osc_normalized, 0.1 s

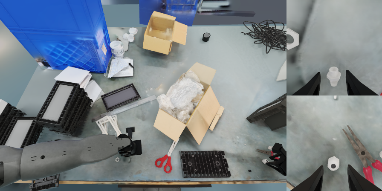R 273 -578 33, 26 22 -94, 66 -75 1, 37. L 319 108 16, 9 -20 -98, 9 -97 21, 37. Base. Head 0 58. Camera 160 62 819, 53 1 -85, 2 -100 0

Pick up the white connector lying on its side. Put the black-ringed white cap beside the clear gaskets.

[0.001, 0.008, -0.031, 0.000, 0.000, 0.000, 0.17, -0.017, -0.004, -0.004, -0.004, 0.009, -0.003, 0.19, 0.000, 0.000, 0.000, 0.000, 0.000]
